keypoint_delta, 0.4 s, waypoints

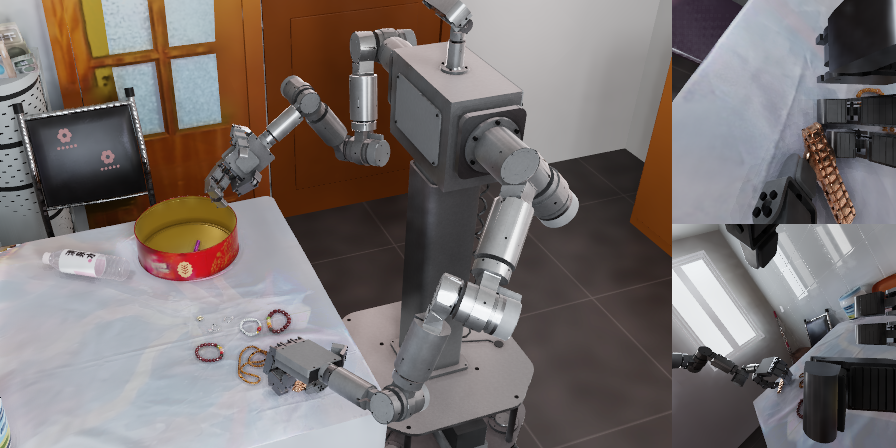R -249 1001 1681, 7 -23 -97, 36 -90 24, 95, tips -59 -42 149, -89 -149 147, -65 -170 144, -5 -90 64. L -84 1262 1212, -1 100 -2, -94 0 34, 20, tips -57 92 119, -59 120 117, -30 130 118, -11 105 32. Base. Camera 1271, 0 56 83, 100 0 0

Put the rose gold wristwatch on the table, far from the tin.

R500500500499504500501496503t500500500i501501500m501501500r500500500 L500500501466499510534499485t499492508i494514507m496512505r500500500 B500500500
